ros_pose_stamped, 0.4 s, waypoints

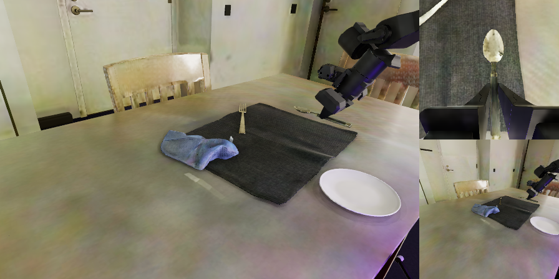R 507 -168 54, 45 4 -89, 7 -100 -1, 9. Camera 194 512 331, 66 -58 -47, -64 -77 3
pose: {position: {x: 0.5075, y: -0.1677, z: 0.0541}, orientation: {x: -0.972, y: -0.033, z: -0.234, w: 0.013}}
gripper: {position: 0.0086}

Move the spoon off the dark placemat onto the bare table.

pose: {position: {x: 0.4939, y: -0.2427, z: 0.0529}, orientation: {x: -0.972, y: -0.009, z: -0.234, w: 0.009}}
gripper: {position: 0.0000}
